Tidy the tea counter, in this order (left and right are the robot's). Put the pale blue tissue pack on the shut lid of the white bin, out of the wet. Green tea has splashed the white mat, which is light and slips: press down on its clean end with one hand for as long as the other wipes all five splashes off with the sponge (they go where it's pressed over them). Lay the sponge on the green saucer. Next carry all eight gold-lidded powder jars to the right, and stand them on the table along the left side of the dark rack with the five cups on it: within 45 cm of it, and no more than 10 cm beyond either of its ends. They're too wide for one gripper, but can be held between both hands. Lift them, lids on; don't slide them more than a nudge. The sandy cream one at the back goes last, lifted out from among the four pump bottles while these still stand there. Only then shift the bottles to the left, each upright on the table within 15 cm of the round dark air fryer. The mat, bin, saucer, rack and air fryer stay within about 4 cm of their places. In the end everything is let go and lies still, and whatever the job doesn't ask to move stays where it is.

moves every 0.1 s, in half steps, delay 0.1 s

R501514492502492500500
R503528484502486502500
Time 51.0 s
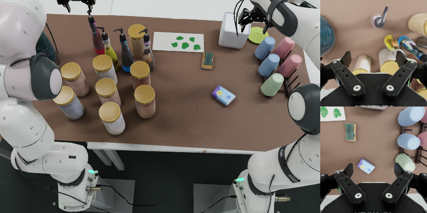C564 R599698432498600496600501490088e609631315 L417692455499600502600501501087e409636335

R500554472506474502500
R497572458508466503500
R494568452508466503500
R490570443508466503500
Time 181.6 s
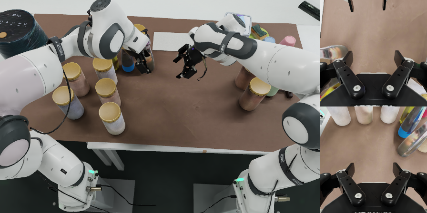C564 R517730406440579494487498599083e601631310 L490711400538592504508501400082e403630297

R387496492493504509500 L414486478497504490500
R401498493493504509500 L428486479499502490500
R399498489493504509500 L426488477499502490500
R397498488493504509500 L424492474499502490500
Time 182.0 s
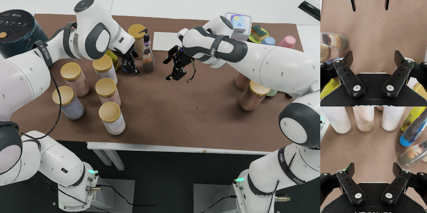C564 R506729404439579494487498599083e599632312 L478711399539592503509500400082e399631292

R389496484493504509500 L412496472499504492500
R403498487493502509500 L428494477501504492500
R403498485493502509500 L426498475501504492500
R400498483492502507500 L422502472502502494500
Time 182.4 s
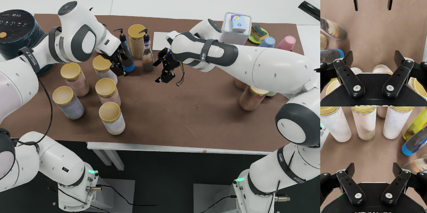C564 R494729400438579494487497599083e596632314 L467712397540591503510499400082e395632286

R390498478492504507500 L411506468502502494500
R404498483492502505500 L426502473504504494500
R404500481492502505500 L428506469504504494500
R402502481492502503500 L425510465504504494500
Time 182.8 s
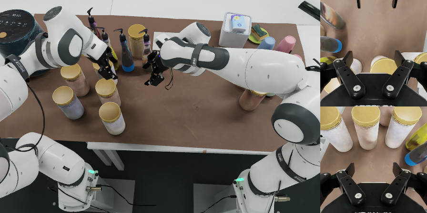C564 R483728396437577494487498599083e593634316 L456715395541591503510499401082e392634281

R394502480494502502500 L417516462504502494500
R409504485494502500500 L433510467504502494500
R410504483494502500500 L439512464504504494500
R417504486494502500500 L445514464504504494500
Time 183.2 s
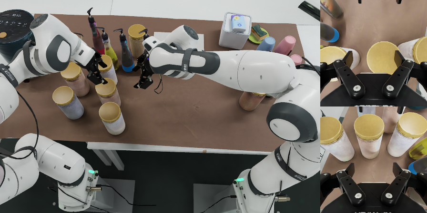C564 R472727392437577494488498599083e590635318 L445720392541591504511499401082e389636275

R419504488494502502500 L449514466504504494500
R423504488494500502500 L454512469504504494500
R431506491494500502500 L462508473504504494500
R446506496494502502500 L474500480504504494500
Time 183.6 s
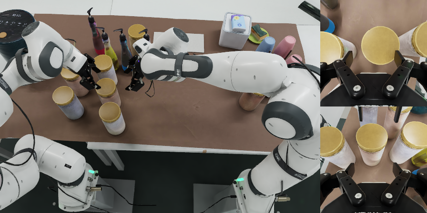C564 R463727389437577494487498599083e587637320 L437724388541591503512498401082e388638271

R452506500494502500500 L479496482504504494500
R456506499494502500500 L481494483504504494500
R456506497494502500500 L481496483504504494500
R456506497494502502500 L481496483504504494500
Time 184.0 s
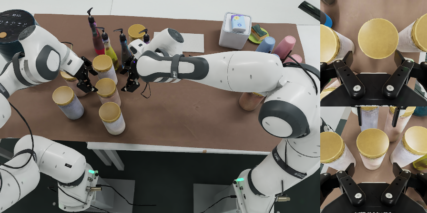C564 R459727388437577494487498599083e586638322 L434726387541591503512498401082e388639269

R458508497494502500500 L483496483504504494500
R458508497 L483494483506504494500
R462508499 L485492485506504496500
R466508501 L489488487506502496500
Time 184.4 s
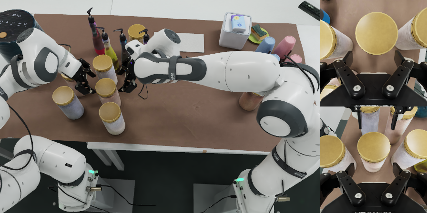C564 R456726387437577493487498599083e584639322 L432728385541591503512498401082e388640268

R472508502 L493486490506502494500
R474508504 L495484492506502494500
R478508504 L498484494504504494500
R484506503 L498484494504504494500
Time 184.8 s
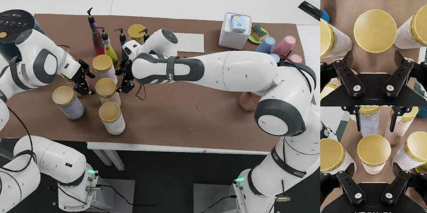C564 R454727386437577493488500599083e583639324 L432728385541591503512498401082e388640267

R492504503 L498486494504502496500
L500490494
R504496500 L500494496
R506496498
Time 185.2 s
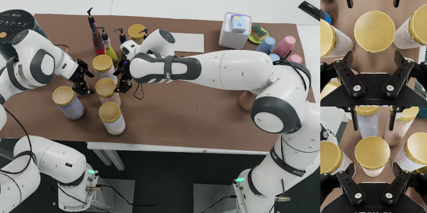C564 R452728387436577492488501599083e582641325 L431726384543590505511500401082e387641265

R506496498
R506498498
R506498498
R506498498
R506498496
R506498496
R506520496 L502526502
R506542494 L504550504
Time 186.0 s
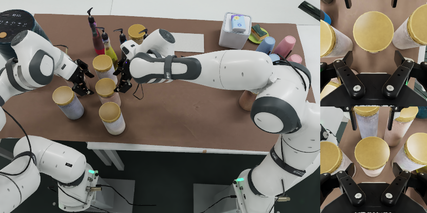C564 R452728387436577492488501599083e582641326 L431726384543590505511500401082e387642264

R502566494 L508570505
R494580496 L511580509
R488568499 L513564511
R474560498 L525552514
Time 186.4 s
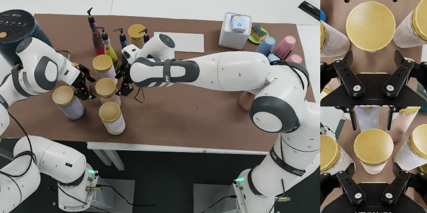C564 R453734386438578492489501599083e581642326 L431735383542590505510500401082e387641265

R466548499500498506500 L535538517
R466534499500498506500 L535528517
R462520501500496506500 L539520517
R458510503500496506500 L537512515
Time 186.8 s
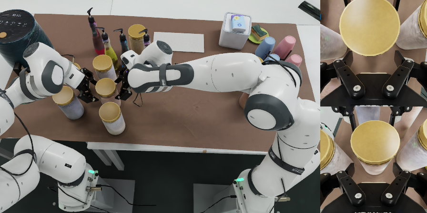C564 R451741385438578493490501599083e578644329 L433740383542591504510500401082e387639269

R458506505500498506500 L537506515
R460506507 L537504515
R464510507 L535504515
R470510506 L531504514
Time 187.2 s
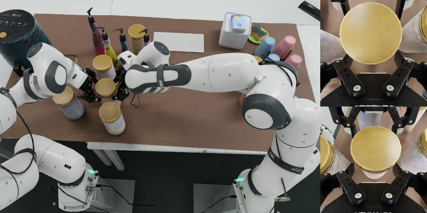C564 R448740385437577492489500599083e577645329 L436741383543590505509501400082e386639271

R474512506 L527504512
R478512506 L525504512
R480512505 L523504510
R482512505 L523504510
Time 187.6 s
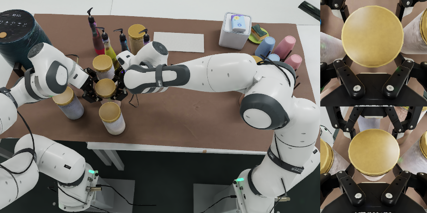C564 R447740385437577492488500599083e576646330 L437741384543590505509501400082e386639271

R482512505 L523504510
R488512507 L513506509
R496510506 L505504508
R498510506500500502489 L502504506496498498489
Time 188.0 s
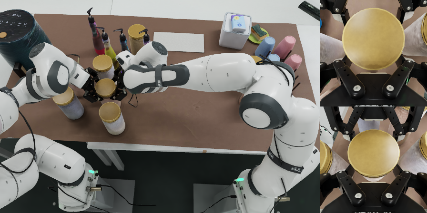C564 R446741385437577492488500599083e576646330 L438741384543590505509501400082e386638272

R500512506500500502489 L502506506496498498489
R500512506500500502489 L502506506496498498489
R500512506 L502506506e513492513
R500512506 L502506506e513492513
R500512506 L502506506
R500512506 L502506506
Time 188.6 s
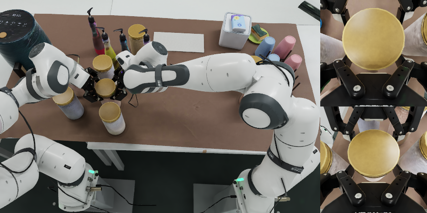C564 R446741385437577492488500599083e576646330 L438741384544590505509501400082e386638272

R498512504 L502506504
R498512504 L500506504
R498512502 L500506502
R498512500 L500506500
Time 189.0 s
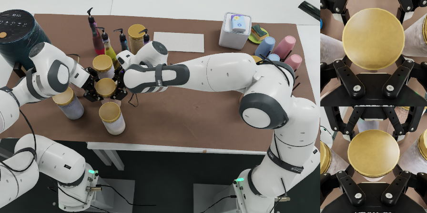C564 R446741386437577493489500599083e576646330 L438741385544590505509501400082e387638273

R498512500 L500506500
R498512498 L500506498
R498512498 L500506498
R498512498 L500506498
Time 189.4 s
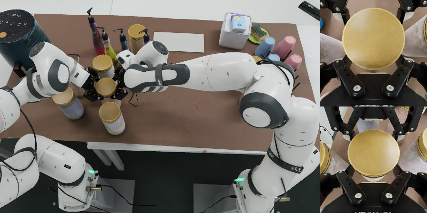C564 R446741386436577493489500599083e576646331 L438741385544590505510500400082e388637273

R498512498 L500504498
R498512498 L500504498
R498488498 L502484500
R500464498 L504466502
R510434501 L514436505
R520406504500496500490 L525406508
R547398511 L551400512500496500490
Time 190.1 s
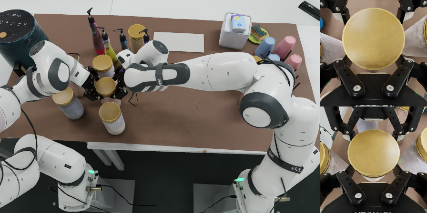C564 R446739387436577493489500599083e577646330 L438739386543590504510500400082e389637274

R571402513500492500490 L575404516500494498490
R585414512502492500490 L591416515502492498490
R597428511500492500490 L601430515500494496490
R601436513500494502490 L605440516500496496490
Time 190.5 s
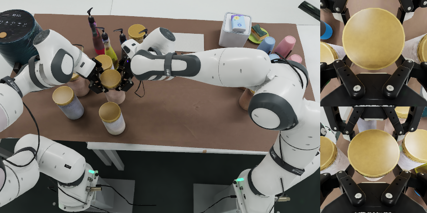C564 R454730390437577490485501599083e582642328 L446730389542590506514500401082e390636275

R603442514500494502490 L608444520500496496490
R581450510 L587452514
R581450510 L585454516502498498490
R583450512502496504490 L588454518502496498490
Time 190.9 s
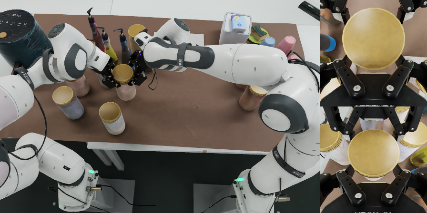C564 R467726394438577488482501598083e588638324 L459726393542590506517499401082e393634280

R591448515502494504490 L598450521504494498490
R577448510502494504490 L583452516504496496490
R581450514502496504490 L586454520502496496490
R583450516500496506490 L590454521
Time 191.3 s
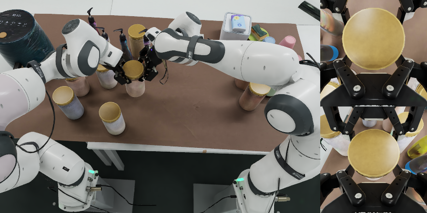C564 R478724398439578486479501598083e592636322 L470724397542590508520499402082e397632287

R592450519500494506490 L598454525502496498490
R577452514502496506490 L582456520
R579454516502496506490 L584458524504498498490
R580456518502496506490 L586460524504496496490
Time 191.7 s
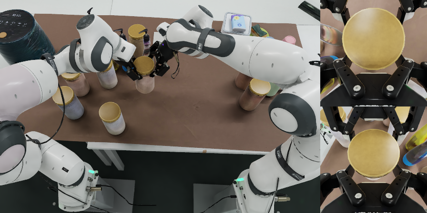C564 R489723403440578484476502597083e595635321 L481723401542591508523498403082e402630294

R588454522502494506490 L594458527504496496490
R573456515502496506490 L580460520504496496490
R576456518502496506490 L582460524504496496490
R580456520502496506490 L584460528504496498490
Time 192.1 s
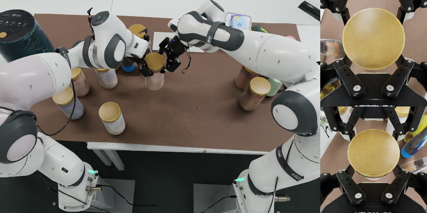C564 R500722407440578482473502596083e597634321 L493722405542590509526498403082e407630301

R586456526502494506490 L593460531504496498490
R572456521502494506490 L578460526506496498490
R572458525504494506490 L579462532506496498490
R572458529504494506490 L579462534506494500490
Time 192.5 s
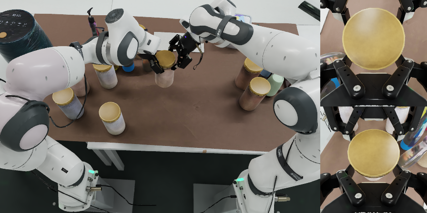C564 R512723412440577480471503596083e600634321 L504723409543590510528497404082e413630309

R579460534504492506490 L585462540506492500490
R564458529506492504490 L569462535506494502490
R565464533506492504490 L571466541506492502490
R567466539504490504490 L572470545506492502490
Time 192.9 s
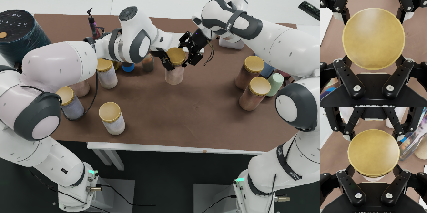C564 R523723416440577479470503595083e602634323 L516723413543590511529497404082e419632316

R573470543504488504490 L580472548506490502490
R559468536504490504490 L565472543506492502490
R563470539504490504490 L568472545506492502490
R567468541504488504490 L572472547506490502490
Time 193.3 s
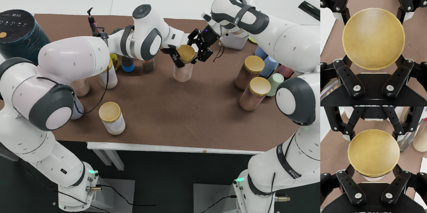C564 R534724421441577477467503594083e604636326 L526724418543590512532497405082e425635323

R576468545504488504490 L582472550506488502490
R561466538504488504490 L567470543506490502490
R563468541506490504490 L570472547506492502490
R565468543506488506490 L572472551508490501490
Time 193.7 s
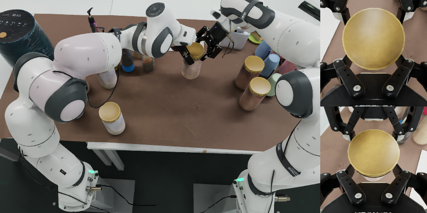C564 R544726426442577474464503593083e606638331 L537726423543590513536496407082e431639331

R574468547506488506490 L580472552508488501490
R559464538504488506490 L566468545506490502490
R561466542504488506490 L568470547506490502490
R564468545504486506490 L568472551506488504490
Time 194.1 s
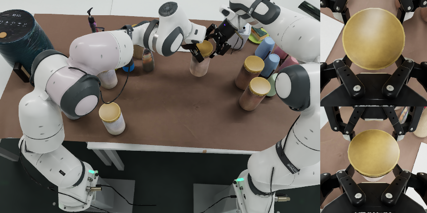C564 R555728432442577472460503592083e609641336 L548728428543589514539496408082e438645337

R570468549506486506490 L576472554506488504490
R555466542506488506490 L562470548506490504490
R559468544506486506490 L564472551506488504490
R562470548506484506490 L568474553506486504490
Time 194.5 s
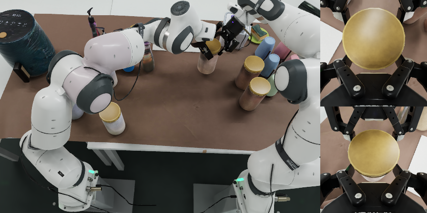C564 R565731437443577470457504590083e612645343 L558731434542589516543496410082e446652343

R568472551506482506490 L574476557508484503490
R553468544506484506490 L560472550508486503490
R554478546506482506490 L560482552508486503490
R556484548506482506490 L562490554508484505490
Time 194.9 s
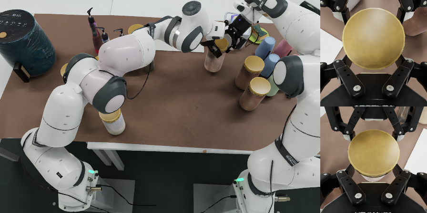C564 R575734443445577467452504588083e615652350 L568734439542589518547496412082e454662348

R545480543506482506490 L552486548508484505490
R535486534506486506490 L541490539508488503490
R520490525506488506490 L526494532510490503490
R507480516506490506490 L512486523510494503490
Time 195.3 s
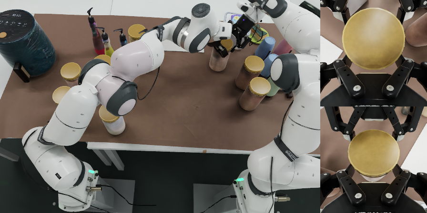C564 R582740448447576464447504585083e617659356 L576740444540589520552495415082e460673351

R497478508506492504490 L503484516508494505490
R492484505506494504490 L497490514508496505490
R492490503506494502490 L497496512508496505490
R492494503506494502490 L497500512508496505490
